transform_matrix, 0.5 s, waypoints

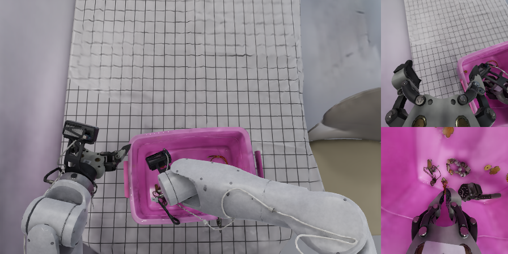R 330 44 70, -9 8 -99, 48 -87 -11, 4. L 455 234 244, 79 -14 -60, -17 -99 0, 121. Camera 317 36 996, 24 -3 -97, 5 -100 4
right matrix: 0.874 0.478 -0.091 0.330 0.485 -0.871 0.080 0.044 -0.041 -0.114 -0.993 0.070; gripper: 0.004
left matrix: 0.588 -0.170 0.790 0.455 -0.100 -0.985 -0.138 0.234 0.802 0.002 -0.597 0.244; gripper: 0.121

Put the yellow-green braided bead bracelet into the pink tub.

right matrix: 0.879 0.469 -0.084 0.332 0.475 -0.877 0.073 0.033 -0.039 -0.104 -0.994 0.053; gripper: 0.000
